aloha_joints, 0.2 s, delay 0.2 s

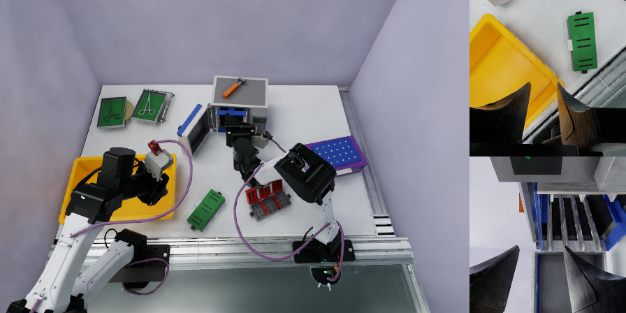R joints 44 118 53 64 44 90, 437 -1 153, 100 2 -1, -1 -1 -100, 58. L joints -20 40 53 -60 17 19, 160 207 202, 50 -50 -71, -71 -71 -1, 35. Camera -168 7 956, 49 -2 -87, -3 -100 1
[-0.342, 0.698, 0.918, -1.044, 0.297, 0.329, 0.43, 0.771, 2.055, 0.930, 1.121, 0.766, 1.570, 0.70]

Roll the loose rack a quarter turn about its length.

[-0.342, 0.698, 0.918, -1.044, 0.298, 0.328, 0.43, 0.705, 2.104, 1.013, 1.098, 0.678, 1.568, 0.70]
